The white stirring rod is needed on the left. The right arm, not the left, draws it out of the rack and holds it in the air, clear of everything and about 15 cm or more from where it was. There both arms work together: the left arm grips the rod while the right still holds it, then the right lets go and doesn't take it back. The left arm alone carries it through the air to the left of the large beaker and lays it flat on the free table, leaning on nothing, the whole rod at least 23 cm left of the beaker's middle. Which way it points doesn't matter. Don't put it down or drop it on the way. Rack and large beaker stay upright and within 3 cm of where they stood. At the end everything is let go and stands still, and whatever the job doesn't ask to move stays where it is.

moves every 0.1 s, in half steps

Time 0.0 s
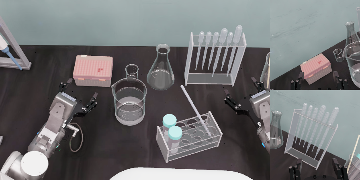C553 R572711416471508595590470530073e610691276 L466711416538508592587531461072e416690278

R494496494498496500478 L506490492496502494478
R487492489494490500478 L511478485491504488478
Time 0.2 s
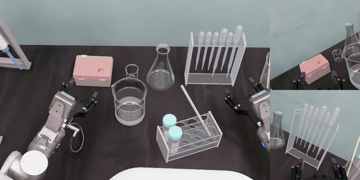C553 R571711416468509594590471533059e611691275 L467710415539509591587527460059e416689277

R479488481492484500487 L521462475487506481486
R475484475490482501500 L526452466482508473500
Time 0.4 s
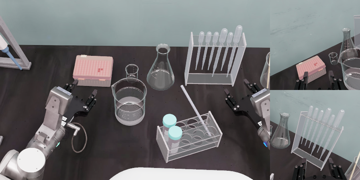C553 R568709414462512592588472539052e613689275 L470706412542511590588517456051e414689275

R470482472488480503500 L530446462480510471500
R468478468488476503500 L530446462480510473500
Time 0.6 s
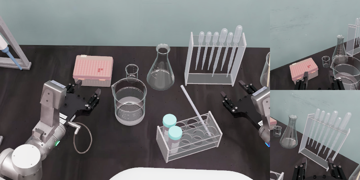C553 R565708411457515589586475545052e615688274 L472703409546512588588507453051e413688274

R468478468488476501500 L536450460480510473500
R468476470488476501500 L540454460480510471500
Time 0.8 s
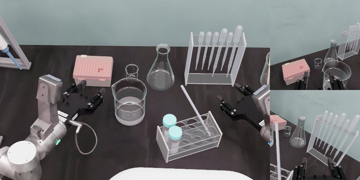C553 R561706407447520582580479556052e618685274 L477697404551515585586491450051e412688271

R464472470488476503500 L544458461480510471500
R466472472488476501500 L548462461480510471500
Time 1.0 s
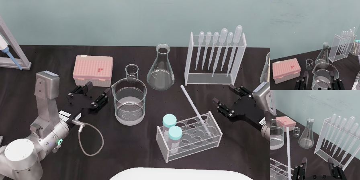C553 R558705404441523578576482562052e620683274 L480694401555515582583481448051e412688270

R466474470488476501500 L552464461480510469500
R470474474490478503500 L546468465480508473500
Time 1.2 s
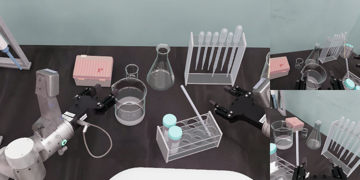C553 R553702400433526570569486571052e622681276 L487689396560515578577465447051e414690269

R481484483494486500500 L529478478489506483500
R485488487496488500500 L525480481491504486500
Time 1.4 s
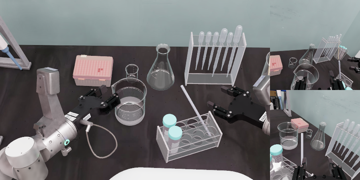C553 R551700398430527566565488575052e623680276 L489687394563515577574459447051e416691269

R481490485494488500500 L525486481489504485500
R485490489494490500500 L527482480491506484500
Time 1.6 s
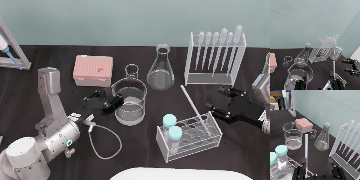C553 R550700397427529562562490578052e623679277 L492686392565514575571452448051e417691268

R487490491496490500500 L519488485491504488500
R492492494498494500500 L511490489496502492500
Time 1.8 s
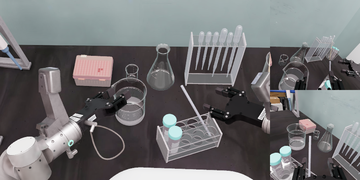C553 R548699396425529560560491580052e623679278 L494685391566514574569449448051e418692268

R496496496498496500500 L510492491496502494500
R496496494496496500500 L512494491496502494500
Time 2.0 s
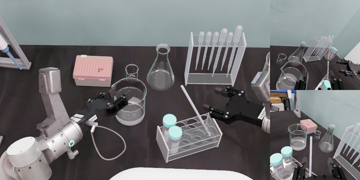C553 R548698395424530558559492581052e623678279 L495684390567514573567446448051e418692268

R496496494496496500500 L512492491496502494500
R494496494498496500500 L512492491496502492500
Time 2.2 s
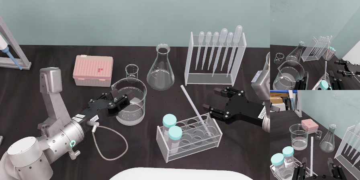C553 R547698395423530557557493582052e623678279 L496683389568513572565444449051e419693268

R492496492498496500500 L510492491496502492500
R494496494498496500500 L510496493496502494500
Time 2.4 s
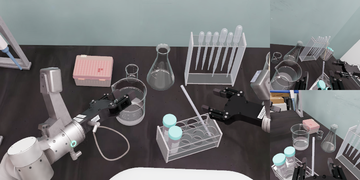C553 R547698394423531555556494582052e624678279 L497683389569513572563442449051e420693268

R496496496 L504498498
hold
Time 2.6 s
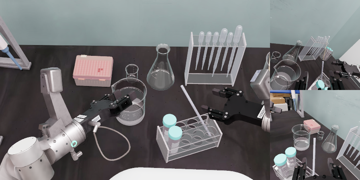C553 R546698394422531555556494583052e623678279 L497682388569513571563441449051e420693268

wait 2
R485504511 L508486502
R467508520 L518474505
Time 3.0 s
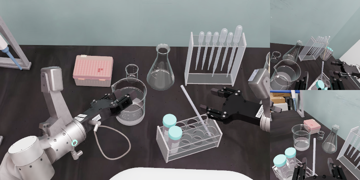C553 R545698395422531555556494583052e622679281 L498681389569513571563441450051e421694269

R457512526498500502500 L524460507
R459510526 L524462507
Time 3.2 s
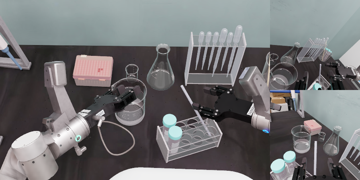C553 R540700397422531554556495583052e620680284 L500678390569513571563441450051e422694271

R465508524 L522466507
R473504520 L518474505
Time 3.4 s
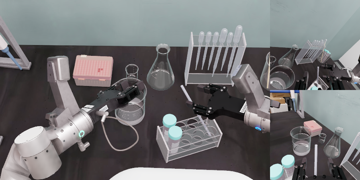C553 R537700399422531554556495583052e617681286 L502675390569513571563441450051e424695273

R479504515500500500485 L514478503
R483504513500500500485 L512482501
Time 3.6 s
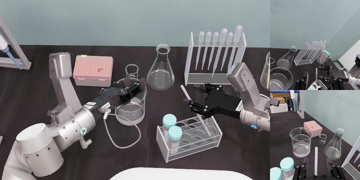C553 R535701401422531554555495583043e616682288 L503673391569513571563441450051e425695275

R485504511500502502491 L510486501
R487504511 L510488501
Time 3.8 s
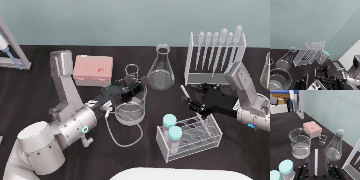C553 R534701402422530555556496583037e615683289 L504672391569513571563441450051e426695276

R486506509 L508488502
R486506509 L508488502
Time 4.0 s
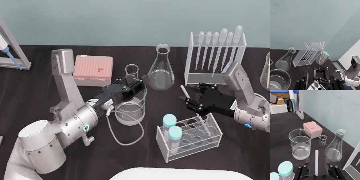C553 R533702402422530555556496583037e614683289 L504671391569513571563441450051e426695277

R486504509 L508488502
R492502506500500500463 L506494500
